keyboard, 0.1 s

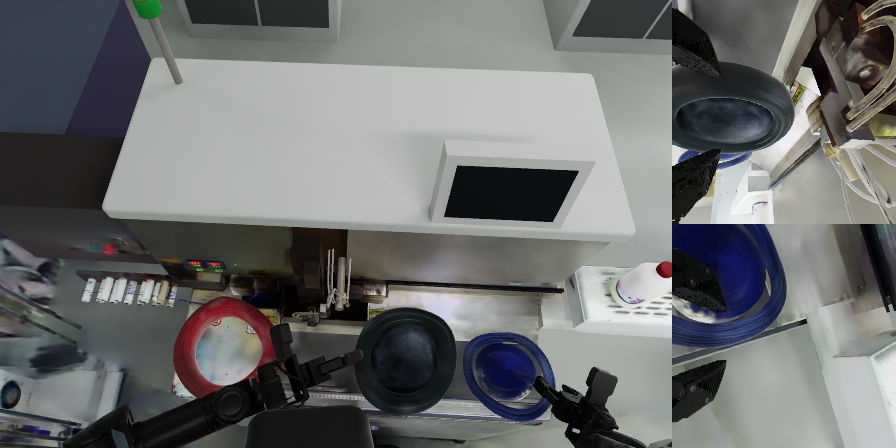R 560 1280 203, 8 82 57, 94 13 -33, 57. L 42 1182 252, 74 56 39, 58 -81 5, 80. Camera 1342, 0 88 47, 100 1 0

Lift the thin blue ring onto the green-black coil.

R> x5 L> x1
